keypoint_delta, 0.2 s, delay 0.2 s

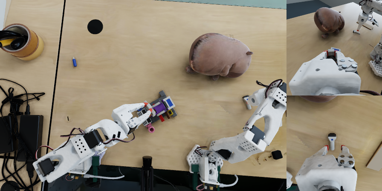R 356 632 58, 3 100 -9, 97 0 25, 28. L 12 523 23, 76 47 45, 59 -19 -79, 13. Camera 669, 0 99 12, 100 0 0

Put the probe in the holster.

R501502500496500500504500502 L501506486504491499524478482
